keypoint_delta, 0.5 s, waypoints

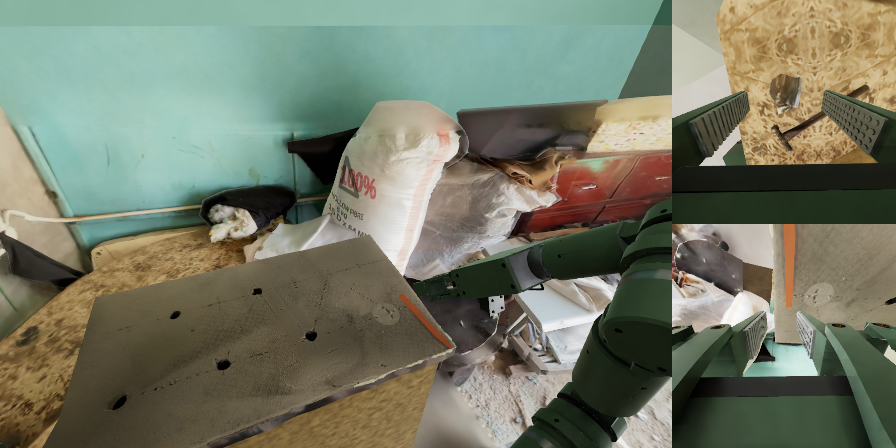R 166 389 401, -28 74 61, -90 0 -43, 38. L -620 805 197, -21 98 5, 23 0 97, 82. Base. Camera 942, 0 55 83, 100 0 0

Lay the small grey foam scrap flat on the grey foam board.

R500500500496500498504500502 L491567505501498507498500498 B500500500
